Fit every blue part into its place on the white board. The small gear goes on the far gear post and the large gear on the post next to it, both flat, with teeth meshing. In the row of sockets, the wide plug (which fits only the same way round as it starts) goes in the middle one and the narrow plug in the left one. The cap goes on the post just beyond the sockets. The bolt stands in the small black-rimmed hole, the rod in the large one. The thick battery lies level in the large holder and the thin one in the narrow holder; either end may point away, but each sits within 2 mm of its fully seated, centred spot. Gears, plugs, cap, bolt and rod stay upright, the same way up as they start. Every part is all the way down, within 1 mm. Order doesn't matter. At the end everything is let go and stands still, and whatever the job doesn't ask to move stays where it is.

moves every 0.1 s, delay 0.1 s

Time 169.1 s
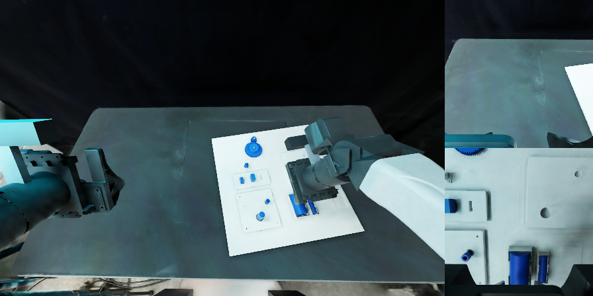C559 R553613279497598519598499519040 L440577276498566575600501502074

R500433508515502502500
R500446505511502502500
R500469502504502501500
R500485501500502500500
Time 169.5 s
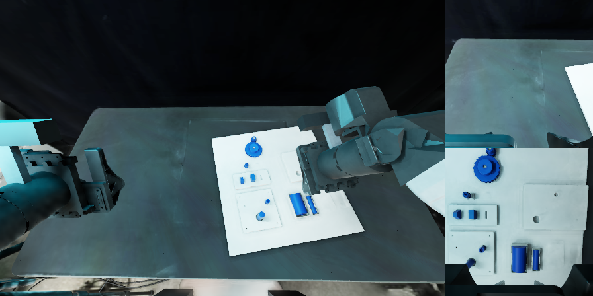C559 R553598280496596526598499519040 L440577276498566575600501502074

R499491502
R499495504
R499496504
R500494504
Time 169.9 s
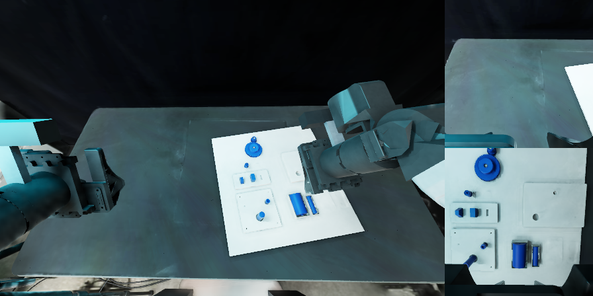C559 R553598280496597525598499519040 L440577276498566575600501502074

R500493504502502500500
R500493504503502500500
R500495503
R500497502
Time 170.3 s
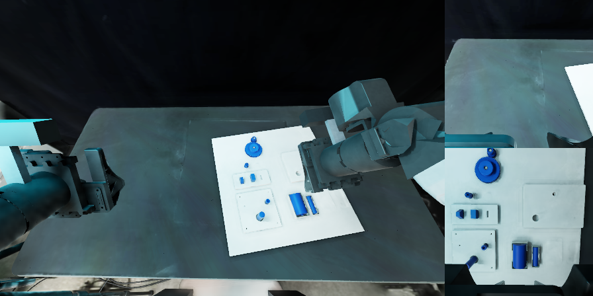C559 R553597280496597525598499517040 L440577276498566575600501502074

R501497502
R501497502
R501497501
R500497501
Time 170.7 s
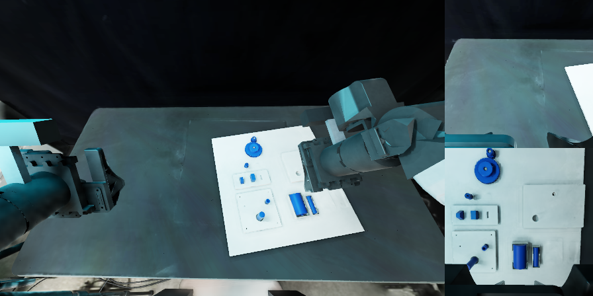C559 R553597281496596526599500517040 L440577276498566575600501502074

R500498500
R501498500
R501498500
R501498499
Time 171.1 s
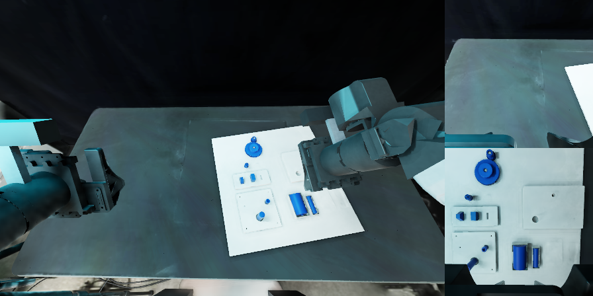C559 R553597281496596527599499517040 L440577276498566575600501502074

R500498499
R500498499
R500498499
R500498499
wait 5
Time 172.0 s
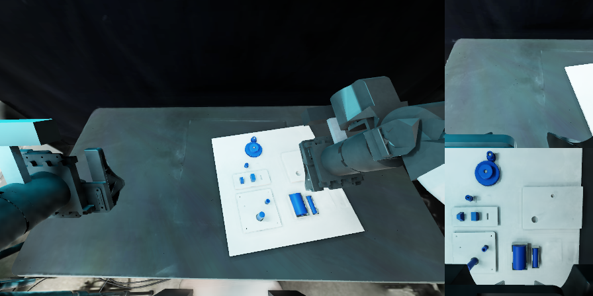C559 R553596281496596527599499517040 L440577276498566575600501502074

hold
hold
hold
hold
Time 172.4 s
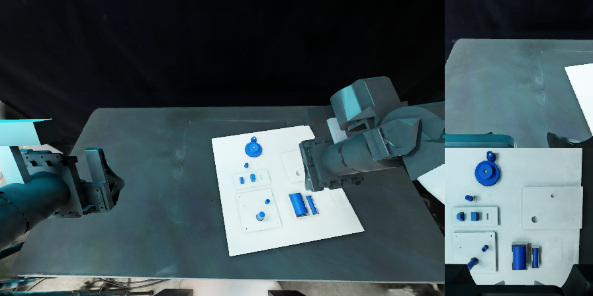C559 R553596281496596527599499517040 L440577276498566575600501502074

hold
hold
hold
hold
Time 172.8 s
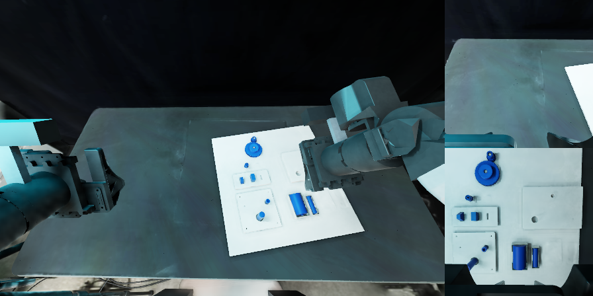C559 R553596281496596527599499517040 L440577276498566575600501502074

hold
hold
hold
hold
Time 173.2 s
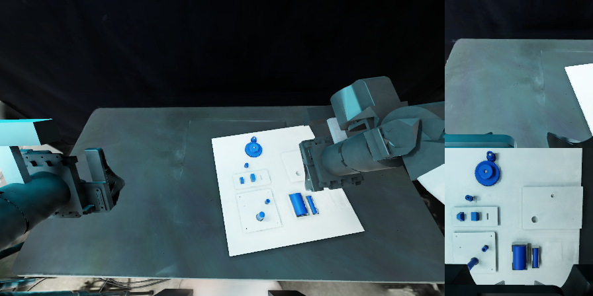C559 R553596281496596527599499517040 L440577276498566575600501502074

done
